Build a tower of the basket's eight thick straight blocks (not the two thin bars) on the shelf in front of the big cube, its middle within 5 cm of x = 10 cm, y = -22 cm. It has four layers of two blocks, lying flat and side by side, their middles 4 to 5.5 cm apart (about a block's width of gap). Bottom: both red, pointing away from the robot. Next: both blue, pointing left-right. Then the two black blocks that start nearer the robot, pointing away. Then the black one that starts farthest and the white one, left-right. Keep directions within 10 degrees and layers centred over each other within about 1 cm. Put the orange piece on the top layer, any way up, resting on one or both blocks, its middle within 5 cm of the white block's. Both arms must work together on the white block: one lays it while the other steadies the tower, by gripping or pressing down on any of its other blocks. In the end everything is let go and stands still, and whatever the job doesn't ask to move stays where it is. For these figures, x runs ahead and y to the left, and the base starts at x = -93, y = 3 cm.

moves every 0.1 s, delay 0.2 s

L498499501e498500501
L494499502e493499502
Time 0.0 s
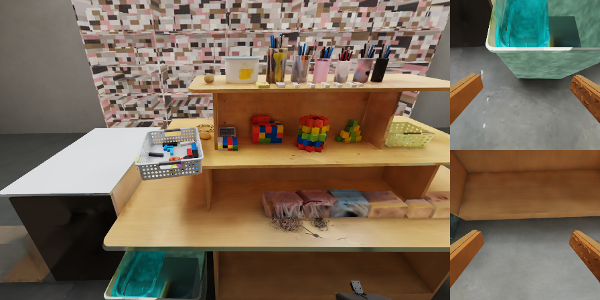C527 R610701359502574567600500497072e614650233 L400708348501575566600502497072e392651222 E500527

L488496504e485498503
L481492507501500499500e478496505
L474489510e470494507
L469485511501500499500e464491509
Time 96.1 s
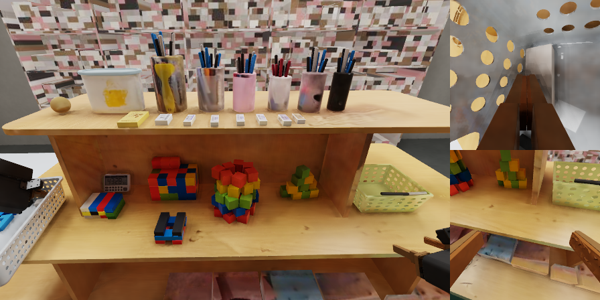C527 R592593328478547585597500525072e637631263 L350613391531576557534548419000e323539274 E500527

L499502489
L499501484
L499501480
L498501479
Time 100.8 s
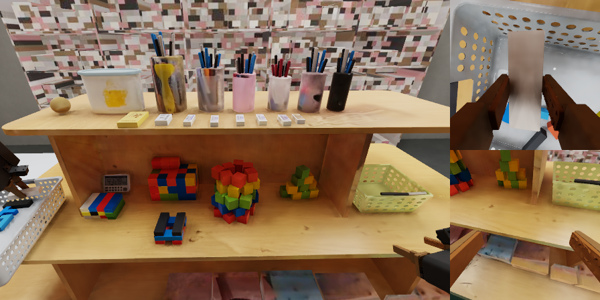C527 R591594328477547585597500525062e635631265 L352596372520595523539513409024e335520278 E500527

R447501503500495500465 L522496454500506500500
R438501503501494499477 L526494449500506499500
R435501503501494499488 L529494446500506499500
R434501502500493500500 L538493456501507499500
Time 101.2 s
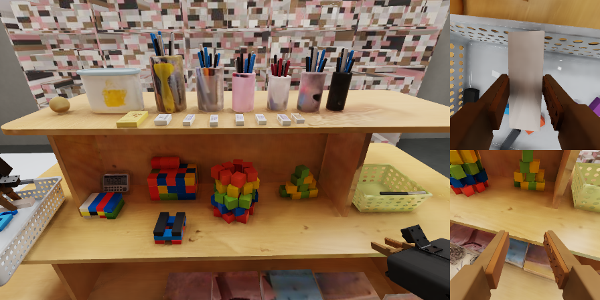C527 R574594329473547584595500530023e626630273 L358596357520596521535513407024e329519268 E500527

R434501502500493500500 L548493465501507500500
R436501503500494500500e450500509 L553497489500507500500
R435502502500494500500e450501504 L558499510500507500500
R436502502500494500500 L558503517500506501500
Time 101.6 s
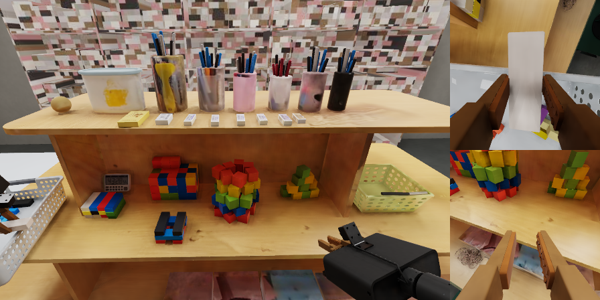C527 R542594331465546582592499540017e605628283 L379592340524595520525513404024e327517261 E500527

R437502503499494500500 L558505519500506501500
R437501502499494500500 L557506520499507501500
R437501502500494500500e457498494 L557505520499507501500
R437502503500494500500e457499489 L558505520499506501500
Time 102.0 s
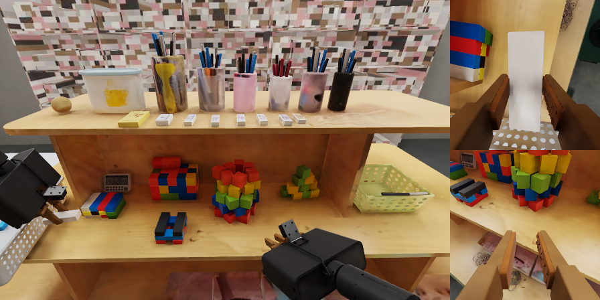C527 R515595333458547578588500548017e587626285 L405593348526595517516513402024e344506275 E500527

R436503502500494500500 L558505519499506501500
R438504510500495500500 L559505520500506501500
R442506516500496500500 L558506520500506501500
R451510524e471493492 L555509517500506500500
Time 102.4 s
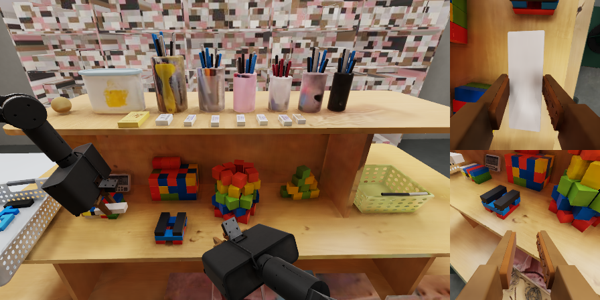C527 R487596336451546574583500556017e571624283 L430595357526595515508513401024e364504290 E500527

R458512531500498499500e473495490 L553513515500505500500
R472511524 L536515509500503501500
R485508518 L520515503
R494504509 L509508500
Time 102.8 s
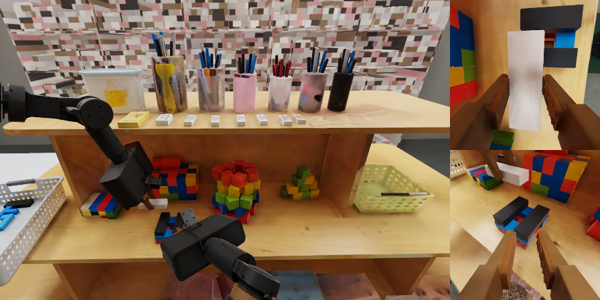C527 R470600345448546572581499558017e562621282 L450598363527595514502514401024e379507299 E500527

R499501502e495502495 L502503500
Re495502494 Le497504502
hold
hold
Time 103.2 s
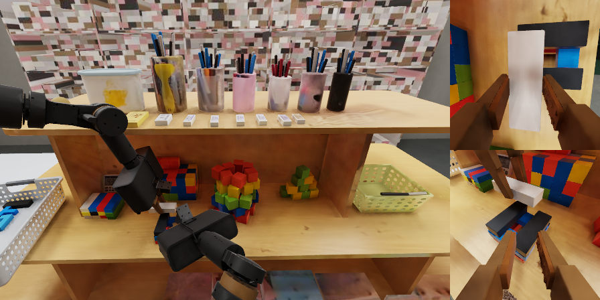C527 R467601349449546572581499558017e560620282 L454601363527595513501514401024e384508301 E500527

hold
hold
R497505505500500500484 L506503500
R493510511500500500484 L511506500
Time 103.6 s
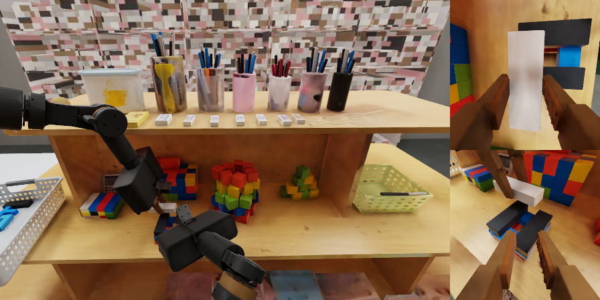C527 R467601349449546572581499558016e560620281 L454601363527595513501514401024e383509302 E500527

R494512510499501500493 L513507500
R496512507e494506489 L513508500499501500500
R498511503e495509486 L507505499
R499511499 L502501499
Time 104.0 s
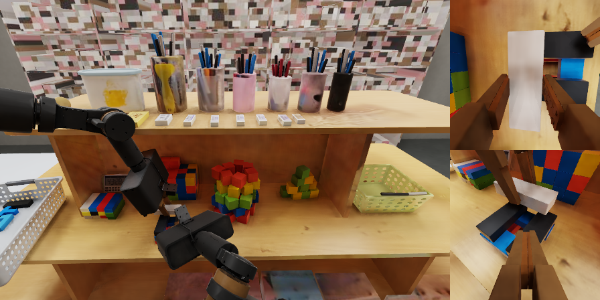C527 R465605353449547572582499558000e559620281 L458603363527595513501514401024e386510303 E500527

R500506499
R501502500
hold
R500502500
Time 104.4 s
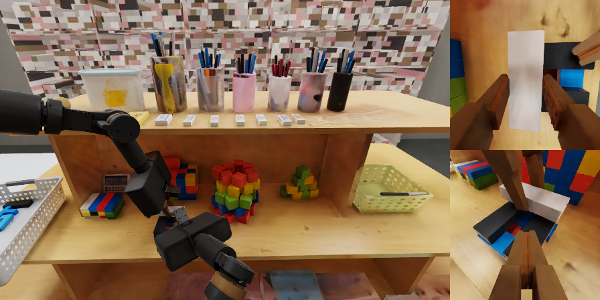C527 R464606353448545573581500558000e558622278 L459604363527595513500513401024e387511304 E500527

R500502500
R501502500
R501502500
R500502500
R500502500
R501502500
R500502500
R500502500
R501502500
R501502500 L500504500
R500502500 L499507500
R500502500 L499506500
R501502500 L500506500
R501503500 L500504500500500500514
R500502500 L500502500500500500513
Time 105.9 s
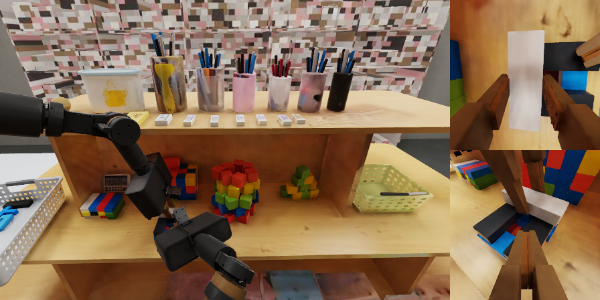C527 R464606353448545573581500558000e558622278 L459606363527595513500513401024e388511304 E500527

L500501500500500500506
R501502500
R501502500
R500502500
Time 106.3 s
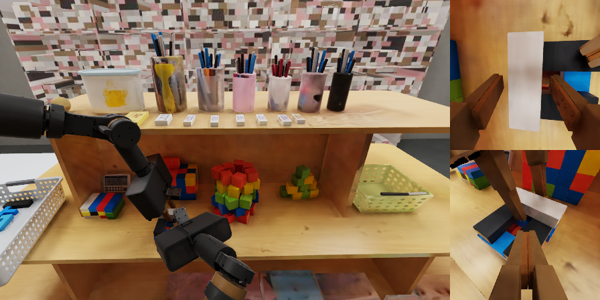C527 R464606353448545573581500558000e558622278 L459607363527595513500513401036e387511303 E500527

R500502501
R501502501
R501502500
R500502500
R500502500
R501502500
R501502500
R500502500
R501502500
R501502500 L499491500
R500502500 L498482500
R500495501 L479480496503499501495
R499487502 L459481492505498503495
R502485500e492497498 L446485491505497503491
R505485497e494500496 L440490490505496503491
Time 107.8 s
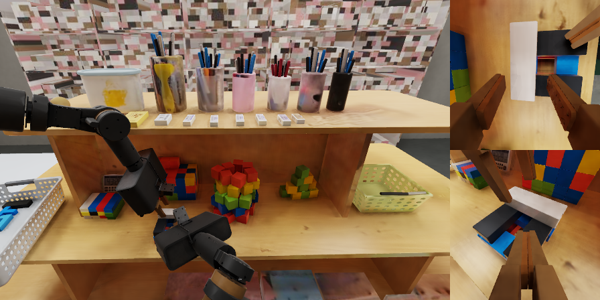C527 R464605353449547572582500558000e557621278 L450600361525596516501516401032e380507298 E500527

R519489489 L438492488506496504491
R534491484 L440491488506497504493
R544493481 L439491488506497503500
R550494478 L439492488506496503500
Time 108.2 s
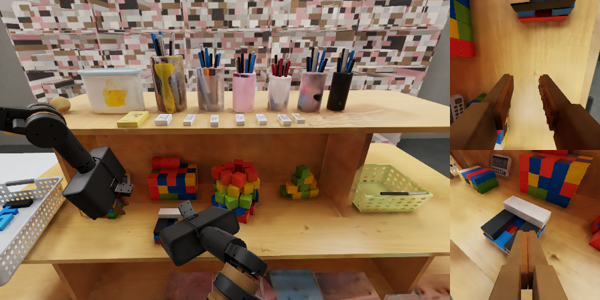C527 R473600349449547572582499558000e559623277 L424597357518595525504525403018e363500285 E500527

R546495480e532513503 L439492488505496503500
R540496483e532508508 L440492488506497503500e456510463
R530496489 L440493491506497504500e456515463
R518497493 L440493494506496503500
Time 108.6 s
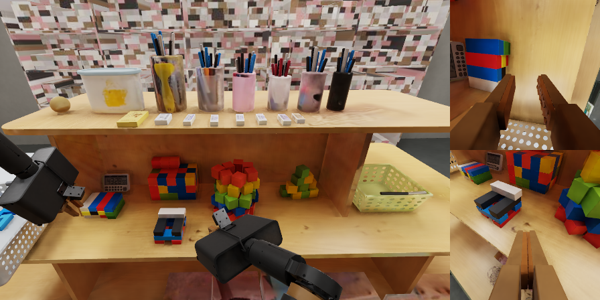C527 R490598341449547572581500558000e568628276 L400594353512594533507532406017e348499272 E500527

R508499497 L440495503506496503500
Re512497509 L440498510506496503500
Re512496510 L442501518506496503500
L445502524505496503500
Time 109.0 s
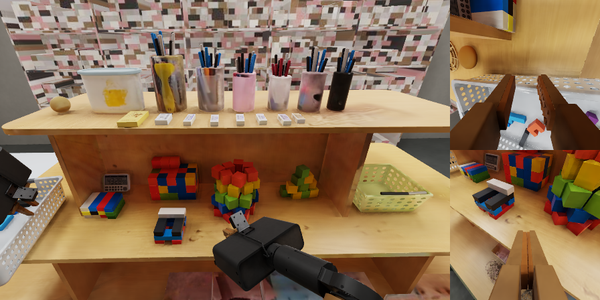C527 R497597338449547572581500558000e573629278 L373592353504591542510541409017e332507259 E500527

L445503526505496504500
L445505527505496504500
L449512530505496503500
L452518532504497503500
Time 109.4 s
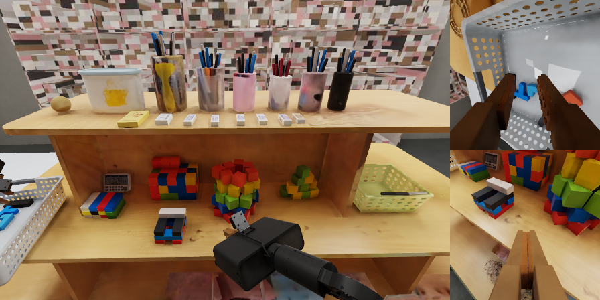C527 R497597338449547572581499558000e575628280 L348592364496586550512550414017e325516257 E500527

L463529532502498503500
L476538531501498502500
Re505499503 L487533521
Re505499503 L495523512
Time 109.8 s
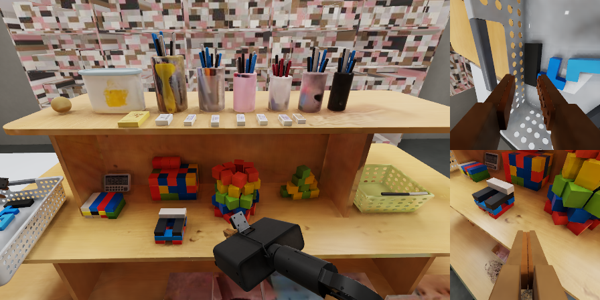C527 R497597338449547572582499558000e576628280 L330601379491583555514556418017e325521264 E500527

L499512505
L500504501
hold
hold
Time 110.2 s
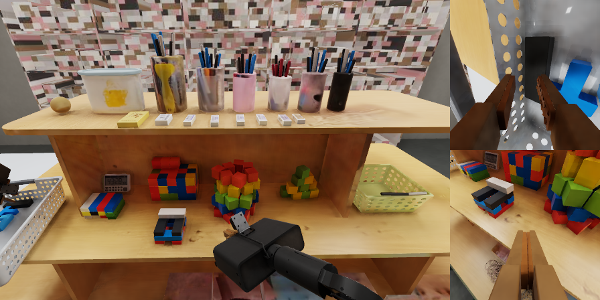C527 R497597338449547572582500558000e576628281 L328609384490583555514556418017e327524272 E500527

hold
L499504503500500500483
L497507507500499500483
L497510507500498500493
L497511507
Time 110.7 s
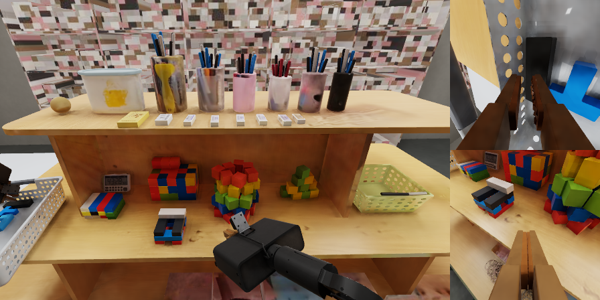C527 R497597338449547572582500558000e576628281 L327611385490583555515556418000e328524273 E500527

L499510503
L500508500
L500504499
hold
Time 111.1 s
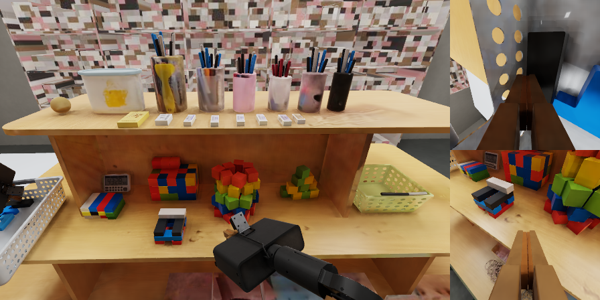C527 R497597338449547572582500558000e576628281 L327613387489583555516556419000e329525276 E500527

L506501500
L511501502
L517501503
L521501503
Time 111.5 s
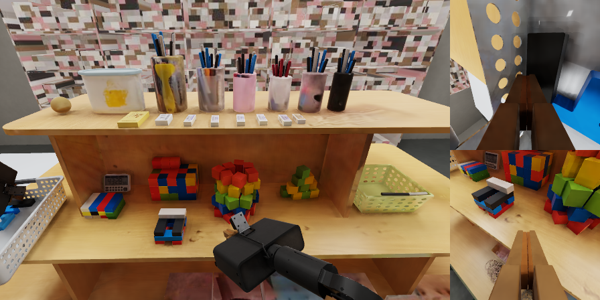C527 R497597338449547572582500558000e576628281 L328614388489582556516557419000e330525276 E500527

L522501500
L522501497
L520501492
L517501488
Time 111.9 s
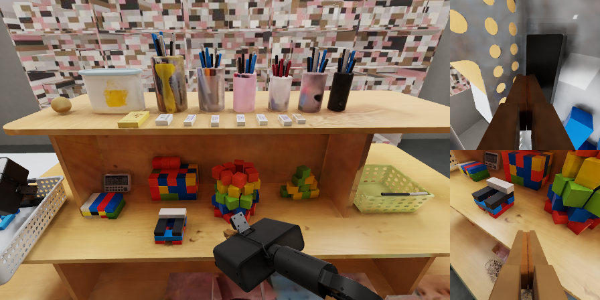C527 R497597338449547572582500558000e576628281 L339614388489582556516557419000e333521279 E500527

L512500483
L508500479
L507500478
L506500478
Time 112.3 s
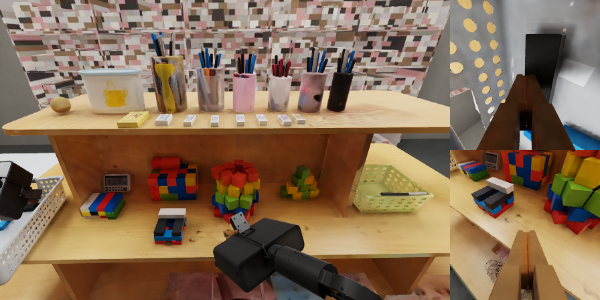C527 R497597338449547572582500558000e576628281 L344614381489582556515557419000e332519275 E500527

L505500483
L504500487
L501494493498500499500
L499487500497500497500
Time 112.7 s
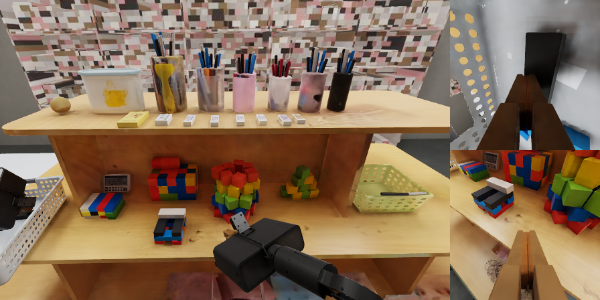C527 R497597338449547572582500558000e576628281 L346614374489582556515557419000e328519270 E500527

L493491501491500495500
L499495500488502491500
L503495501483503485500
L500498499476504481536
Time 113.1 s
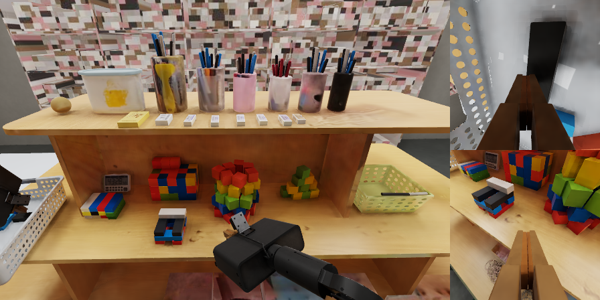C527 R497597338449547572582500558000e576628281 L345611372497590544518544412000e332518274 E500527

L500499501475504480536
L499502501482502486530
L499503503489501492518
L500502501494501497507
